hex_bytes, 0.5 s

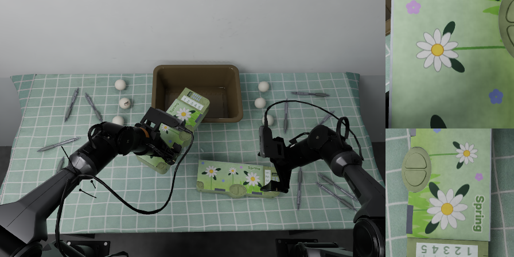R 214 759 224, -41 91 -6, 6 10 99, 99. L -69 703 285, 36 87 35, 84 -13 -53, 93. Camera 871, 1 91 43, 100 -1 0

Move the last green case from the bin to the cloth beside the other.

8008008008008008000024CD6C57596B7792A584D7
